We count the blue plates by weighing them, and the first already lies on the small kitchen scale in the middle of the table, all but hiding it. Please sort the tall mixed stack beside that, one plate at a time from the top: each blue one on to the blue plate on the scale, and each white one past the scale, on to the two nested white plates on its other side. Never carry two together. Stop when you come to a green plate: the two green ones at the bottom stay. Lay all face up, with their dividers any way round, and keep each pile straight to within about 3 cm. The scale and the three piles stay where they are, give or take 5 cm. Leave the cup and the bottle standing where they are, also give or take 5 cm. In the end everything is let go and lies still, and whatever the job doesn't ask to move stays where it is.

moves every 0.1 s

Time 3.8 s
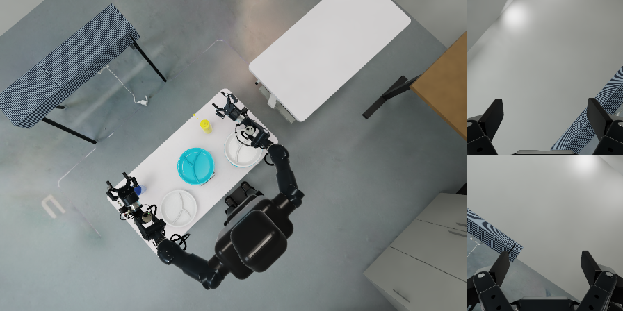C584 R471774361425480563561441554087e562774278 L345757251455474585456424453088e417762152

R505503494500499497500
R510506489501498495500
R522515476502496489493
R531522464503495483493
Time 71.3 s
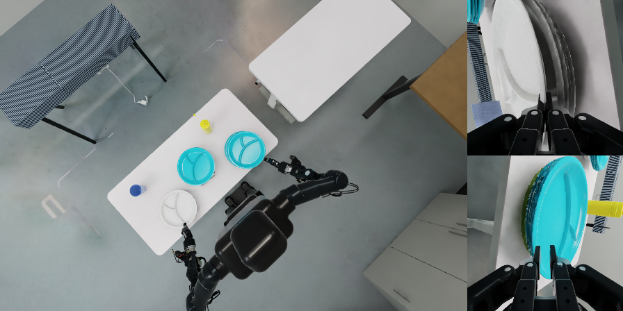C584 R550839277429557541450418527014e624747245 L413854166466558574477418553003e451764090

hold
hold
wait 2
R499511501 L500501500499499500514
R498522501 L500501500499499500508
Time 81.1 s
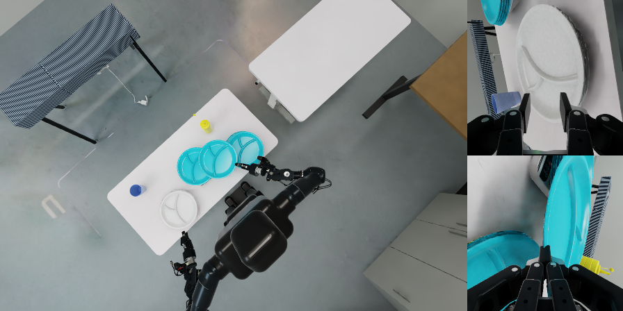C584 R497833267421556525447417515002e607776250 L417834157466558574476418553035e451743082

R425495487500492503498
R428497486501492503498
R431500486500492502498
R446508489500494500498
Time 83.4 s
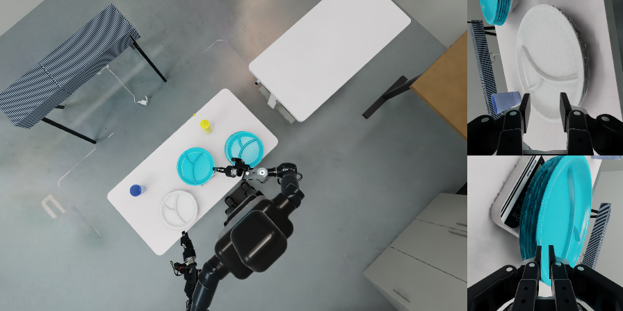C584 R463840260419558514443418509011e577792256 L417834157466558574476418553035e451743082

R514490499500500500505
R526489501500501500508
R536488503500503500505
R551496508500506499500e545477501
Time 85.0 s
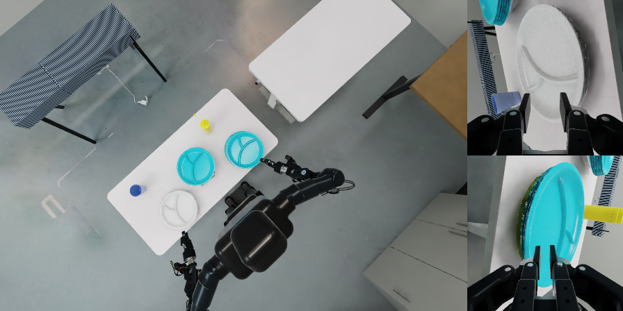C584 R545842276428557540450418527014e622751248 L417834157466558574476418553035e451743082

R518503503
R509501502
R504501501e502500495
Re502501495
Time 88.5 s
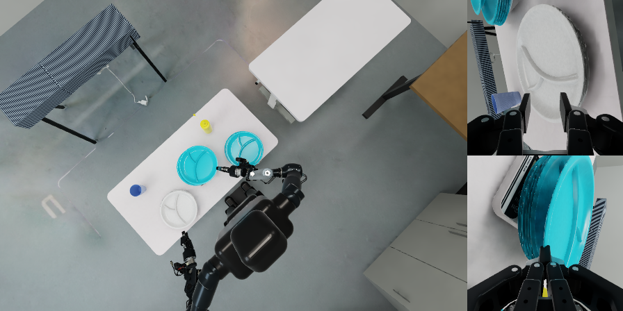C584 R469834261418555516445417509002e584790255 L417834157466558574476418553035e451743082

R478515495500497498498
R488510497500499499498e485501506
R494503499e492498506
R496499500
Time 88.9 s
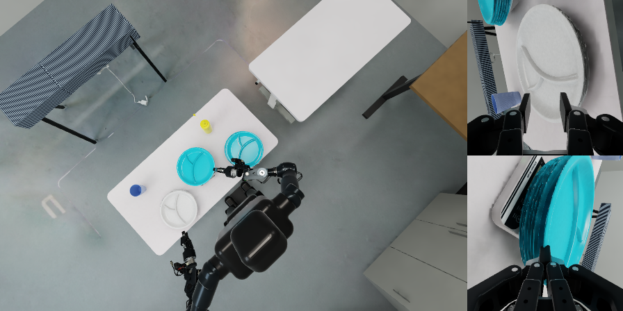C584 R463840260420558514443418508002e577791257 L417834157466558574476418553035e451743082

R498498501
R499498501
R499498501
R499498501
R499498500
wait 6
R500500500500500500514
R500500500500500500509
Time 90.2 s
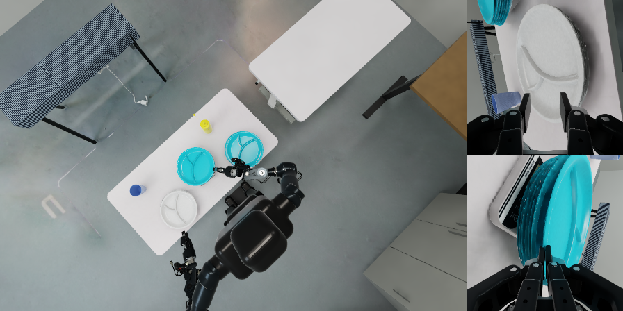C584 R463839260419557514443418508004e577791257 L417834157466558574476418553035e451743082

R500501500500500499506
hold
hold
hold
R503498499
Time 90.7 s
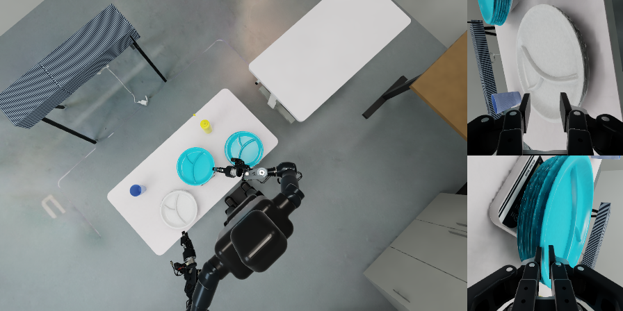C584 R463839260419558514443418508011e577791257 L417834157466558574476418553035e451743082

R505496499
R510493499500500500505
R514491500499500500505
R526490502499502499508
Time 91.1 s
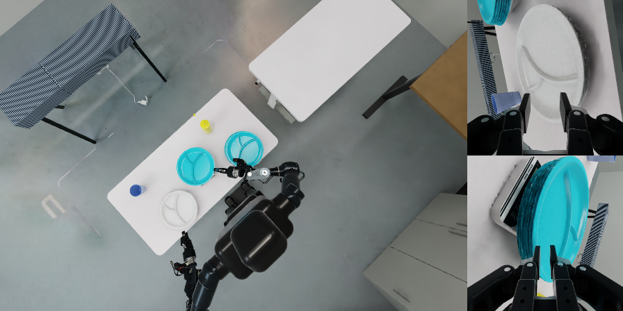C584 R467835259419557514444418509015e582789258 L417834157466558574476418553035e451743082

R536490504500503499505
R552499509500505499500e545476502
R562506514500507499500e552469498
R569513516500508498496
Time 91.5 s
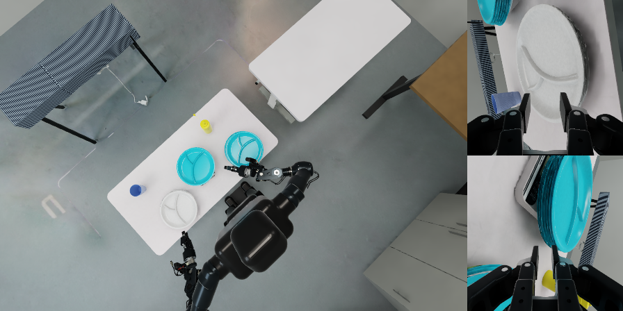C584 R487834263420556520445417513018e598780257 L417834157466558574476418553035e451743082

R569513516500508498500
R569515516500508498495
R568514515500508498500
R570516515500509497500
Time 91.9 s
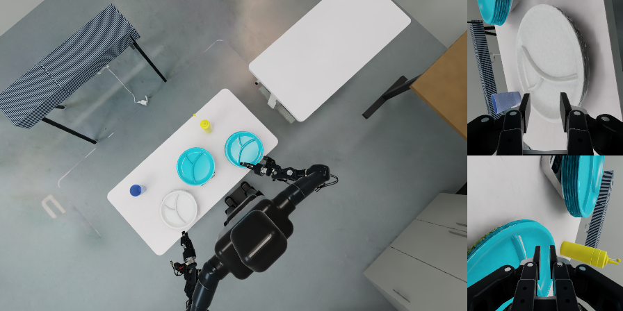C584 R513837270422555530448417519014e614766253 L417834157466558574476418553035e451743082

R570515515500509497500
R567514514499508498500
R563514514499507498500
R552512511500506498500
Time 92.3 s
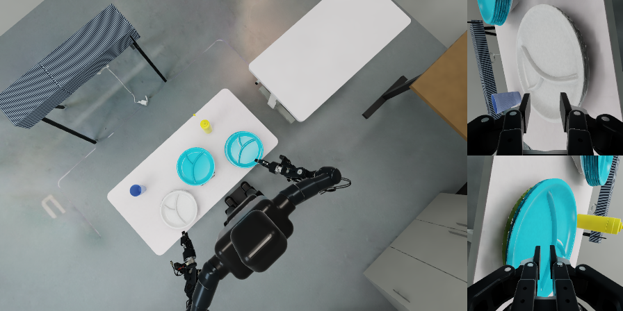C584 R535841275426556537450417525014e620755250 L417834157466558574476418553035e451743082

R543509509500505498500
R528506506500503498500
R519505505
R509502502
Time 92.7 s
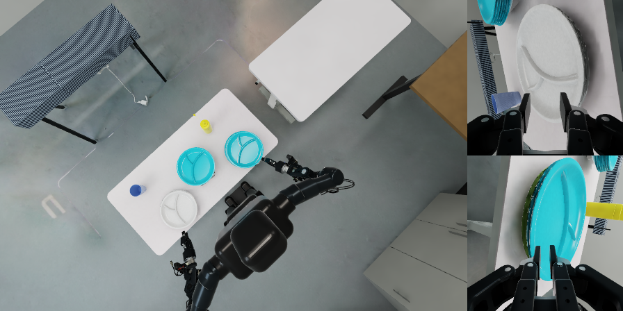C584 R547843278428557540450418527014e621752249 L417834157466558574476418553035e451743082

R505502501
hold
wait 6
R499511501
R498522502
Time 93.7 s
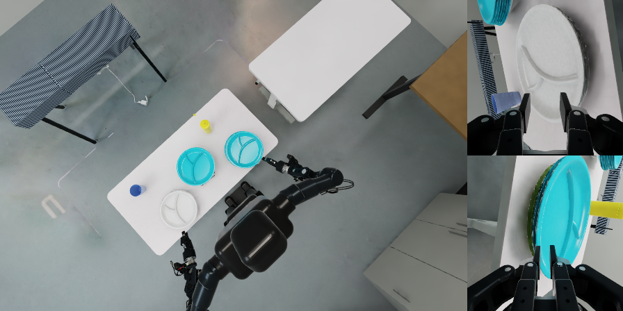C584 R548847278429557540449418527014e621754248 L417834157466558574476418553035e451743082

R492519503
R487512506
R489505505e498512493
R493502502e500508491
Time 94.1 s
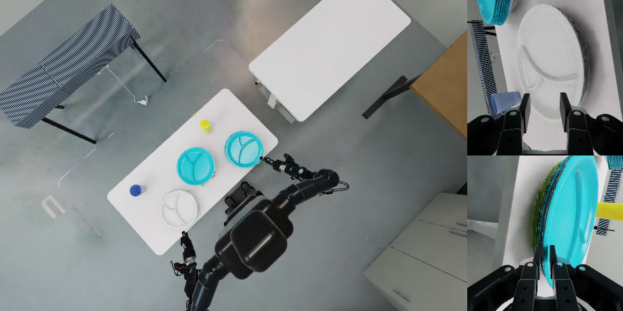C584 R544851280429557540449418527014e620760246 L417834157466558574476418553035e451743082

R498501500500501501486
R499501499499501500486
R500500499500500500495
hold
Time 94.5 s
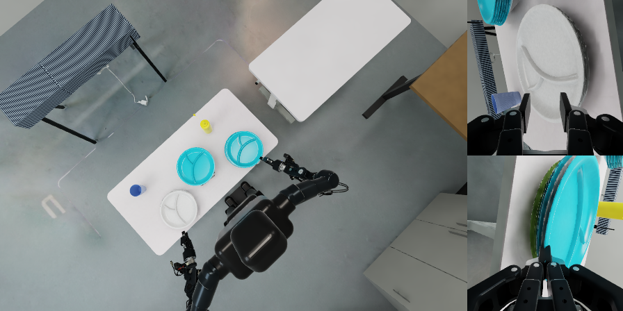C584 R544851280429557541450418527003e620761245 L417834157466558574476418553035e451743082

hold
hold
hold
R498493499500500501498
R495484498501500502498
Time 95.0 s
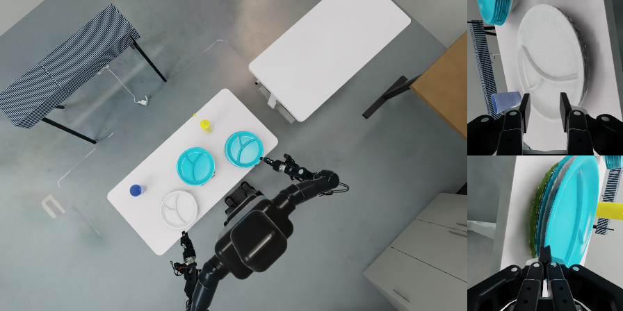C584 R544850279428557541450418527003e620759245 L417834157466558574476418553035e451743082

R481466496501498503498
R469452494502496504498
R454448490502494504498
R446454487501493502498
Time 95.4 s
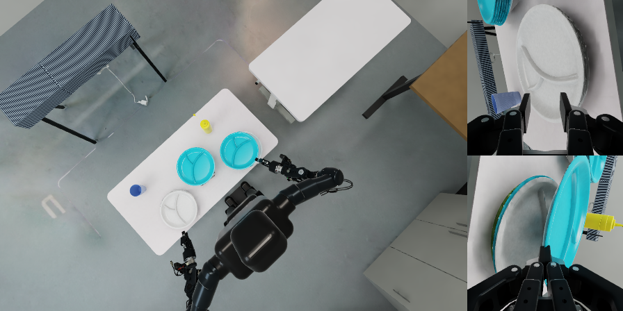C584 R531834276425555537450417524002e621754249 L417834157466558574476418553035e451743082

R435466486501492502498
R428476486501491503498
R425487484500491504498
R423492485501491504498
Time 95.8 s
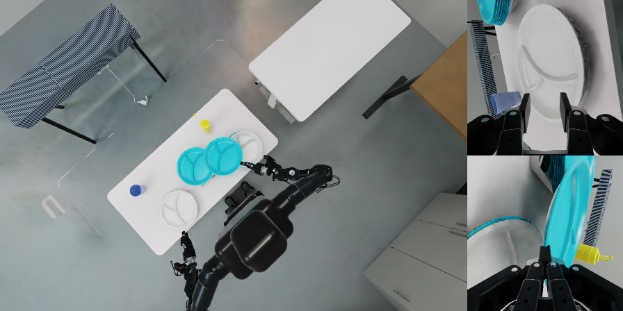C584 R505829269422556528447417518002e612766253 L417834157466558574476418553035e451743082

R424496485501492503498
R424495485501492504498
R426497485501492504498
R429499485501491503498
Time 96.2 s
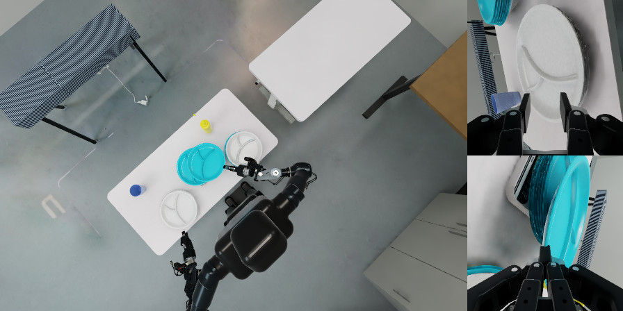C584 R478832263419555519446417512002e593784257 L417834157466558574476418553035e451743082

R444506488500493500498
R458512492500495499498
R476513496500497498498
R487510498
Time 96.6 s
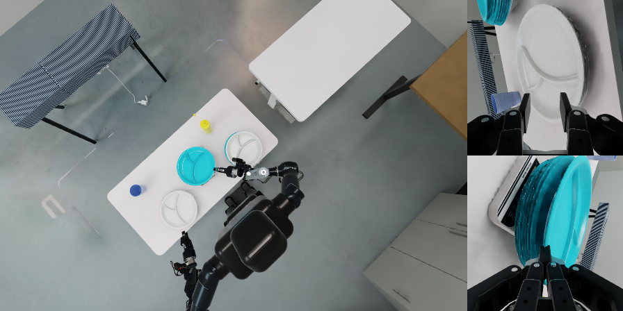C584 R464837260419557514443418509002e578790258 L417834157466558574476418553035e451743082

R495505500
R498501500e496497505
R498498500e498497506
R499498501
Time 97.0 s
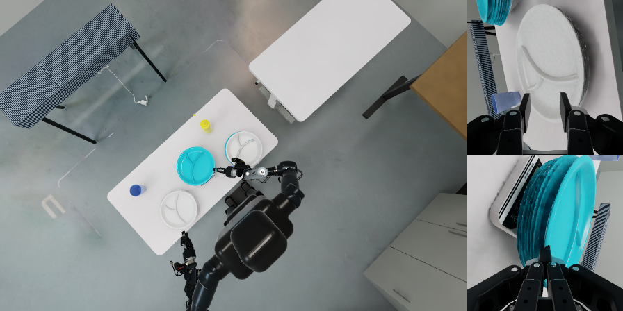C584 R464838259419558513443418509002e577790259 L417834157466558574476418553035e451743082

R499498501
R499498501
R499498501
R499498501
R499498500
R499498500
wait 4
R500500500500500499514
R500500500500500499509
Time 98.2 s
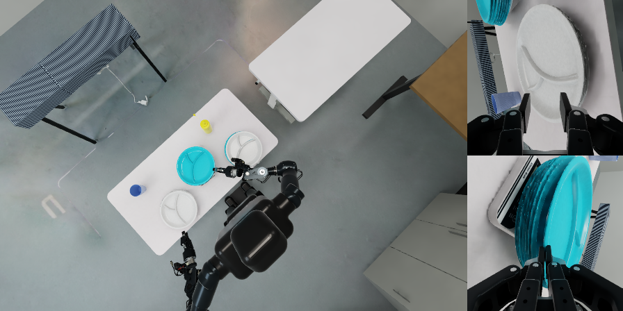C584 R463838260419558513443418508008e577790259 L417834157466558574476418553035e451743082

R500500500500500500506
hold
R501502500
hold
R503499499
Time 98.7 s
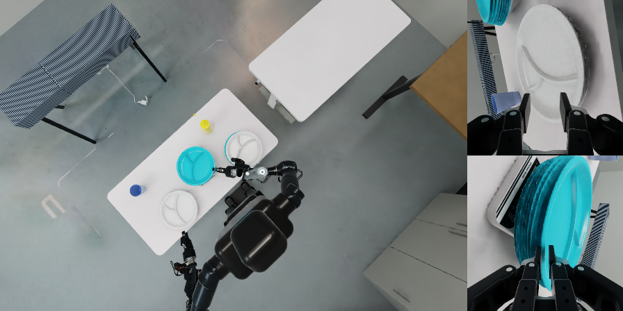C584 R463837260419557513443418508011e577790259 L417834157466558574476418553035e451743082

R506496499
R510491499500500500505
R513490499500501500505
R524489501500502500507
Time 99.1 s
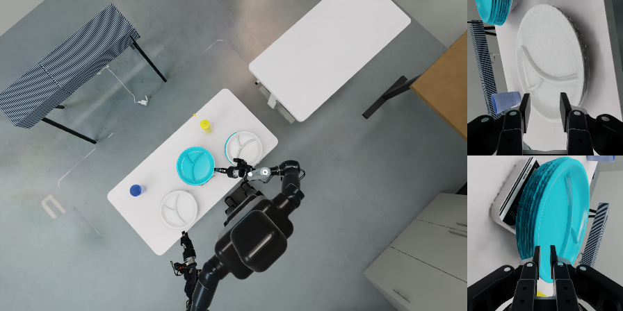C584 R468834259419557514443418509016e582787260 L417834157466558574476418553035e451743082

R535490503500502500505e531482507
R550499510501505499500e543476503
R560508514501507499500
R566514515500508499496
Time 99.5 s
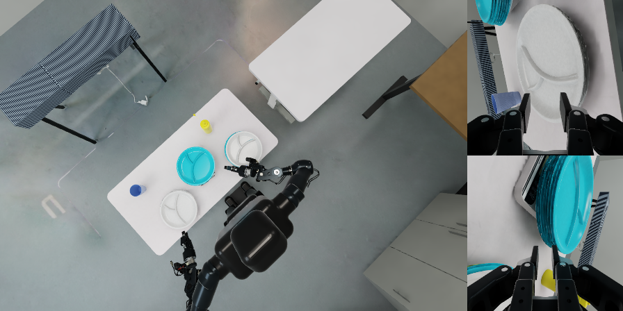C584 R487833263420556520445417513019e598778259 L417834157466558574476418553035e451743082

R567516517499508499495
R566516517499508498495
R567517517500509498500
R566516516500508498500
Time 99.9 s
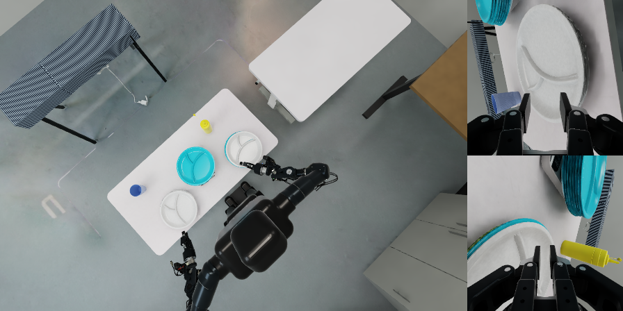C584 R512838270422556530448417520014e613765255 L417834157466558574476418553035e451743082

R567517515500508498500
R564515516500508498500
R561516514499507498500
R549512512500506498500
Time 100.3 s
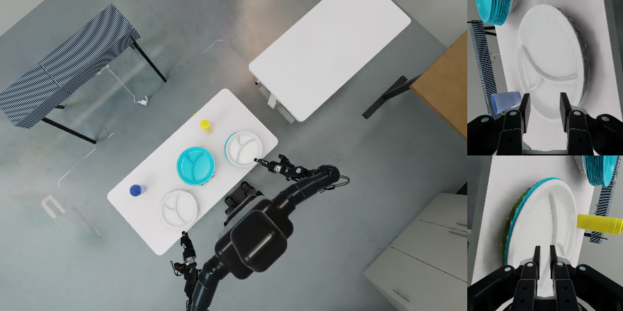C584 R536843277426556538450417525014e619756252 L417834157466558574476418553035e451743082

R540510510500505498500
R525506506
R517505504500502499500
R508502502
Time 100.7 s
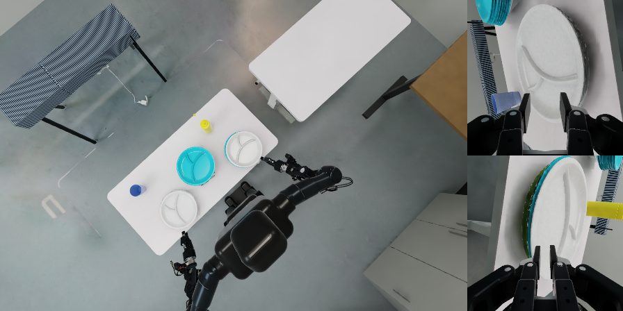C584 R545845279429557540450418527014e620753251 L417834157466558574476418553035e451743082

R503501500
hold
hold
R500511500
R499522501
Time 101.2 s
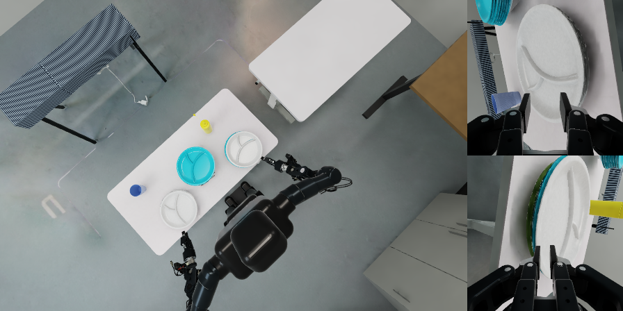C584 R546848279429558541449418528014e620755250 L417834157466558574476418553035e451743082

R493520503
R487512506
R489506504e498512493
R494503502e500508492
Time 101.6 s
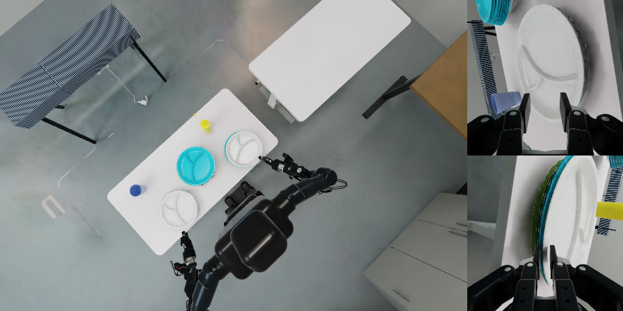C584 R543853281429557541450418527014e618762248 L417834157466558574476418553035e451743082

R500501501500500500486
R501501499500500500486
R500500499500500500494
hold
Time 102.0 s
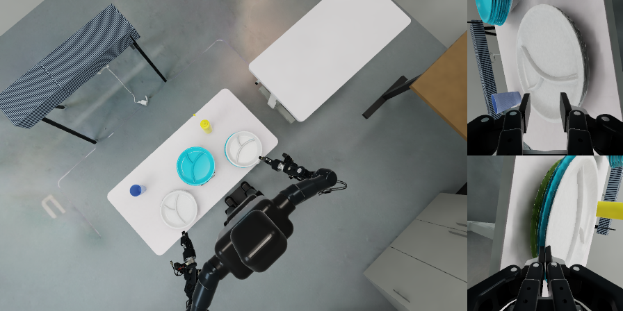C584 R542853281429557541450418527003e619762247 L417834157466558574476418553035e451743082

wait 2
R498492499501499501497 L502498508500502500500
R496484499501499502497 L504495516500503500500
R484464498502497503497 L507488538501508500500
R474449497502496504497 L511484553502512501500
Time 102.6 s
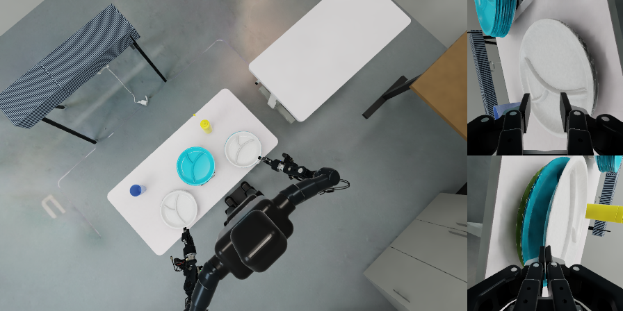C584 R539844280427555540451417525003e620757249 L421832166472559576480419555035e448744083

R460444494501493503497 L512479565503514502500
R453448492501491501497 L513478568503514501500
R439460491501489502497 L512475572504514501500
R431472490501488502497 L513475573504515501500
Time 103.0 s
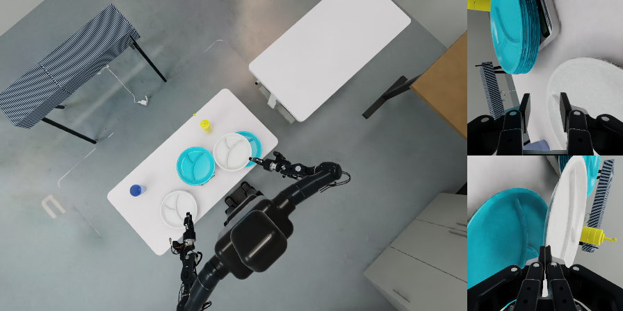C584 R520828277423556530447417519003e617752256 L426826191488558580491419557035e442753090

R426482490501488503497 L514475574504515501500
R423487489501487504497 L514475574505515502500
R425490490501488505497 L515479573505514501505
R427490491501489506497 L515484570504512501505
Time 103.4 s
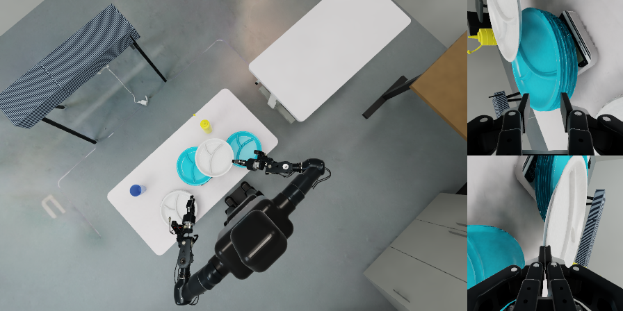C584 R492826272418554517447416510003e605769261 L433820218504556583502417556038e435768104

R440492492501490505497 L515491558504508501500
R450493493501492505497 L514498547503506501500
R467495496501495503497 L511504529501503500500
R478495497501497502497 L507503519
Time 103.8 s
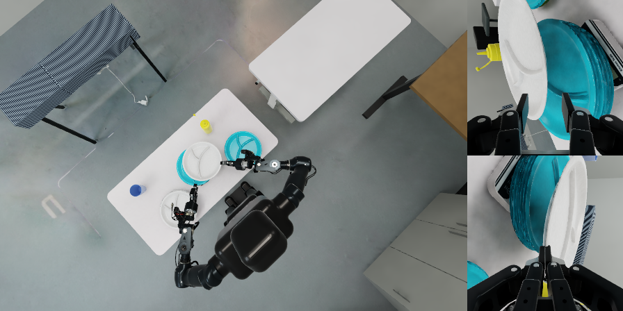C584 R476825270414551509449414505003e593778265 L437820233509554584507416554039e433776118

R489496499 L503502508e496501508
R495497499 L501500504e495498504
R498498500 L498499502
R498497500
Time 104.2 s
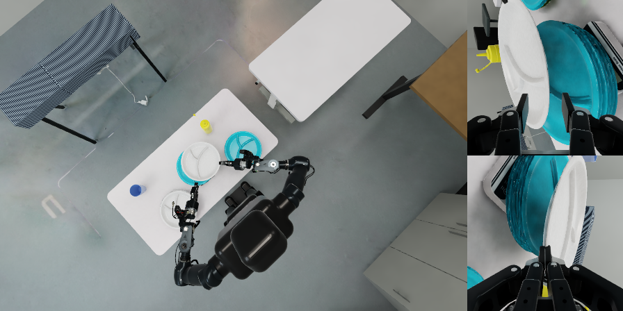C584 R474825269414551509449414504003e591779265 L438821235509554584506416554039e432776120

R498497500
R498497500
R498497500
R499498500
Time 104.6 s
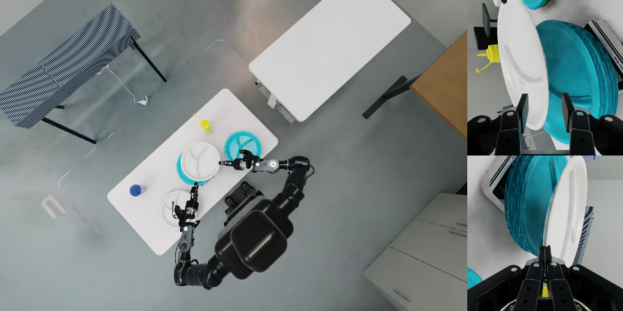C584 R474824269414550509450414504003e591779265 L438820235509554584507416553039e432777121

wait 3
L505507510
L509515521
L509515526
L505512525
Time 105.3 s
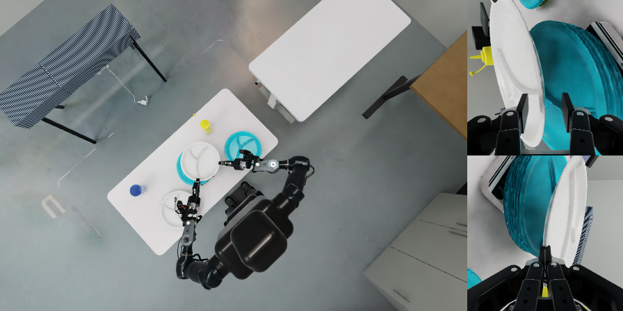C584 R474824269414550509450413504003e591779265 L440826242508554584506416554039e433780126

L503505513501500500483
L503499502501501499483
L501498498500501500466
L501500498499500500475
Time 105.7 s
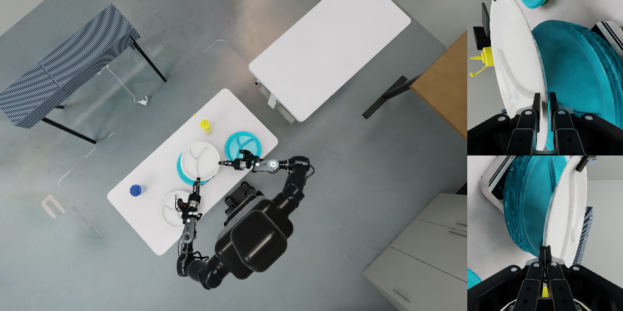C584 R474824269414550509450413504003e591779265 L440826244509554584506416553009e434781129

L501500500500500500488
hold
hold
L502501499
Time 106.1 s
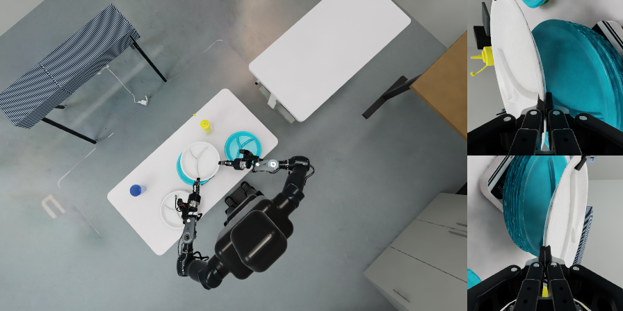C584 R474824270414550509450413504003e591779265 L440826244508554584506416553005e434781129

L502501499
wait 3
R500500500500500500522
R500500500500500501522
R500500500500500501516
R501502501
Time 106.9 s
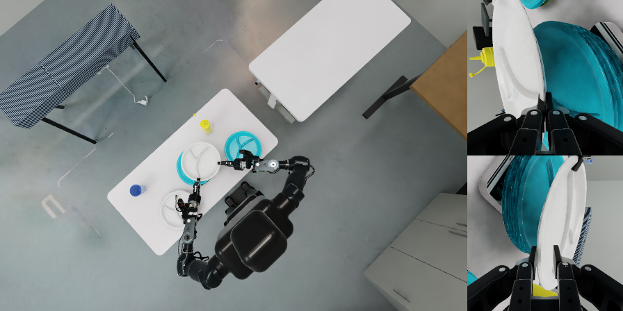C584 R474823269413549508451413504023e591779265 L440827244509554584506416553004e434781128

R501502501
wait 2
R507497500 L497499493500499500497
R514494499 L494499485500497500497
R533498502499503499500 L485500465500492500497
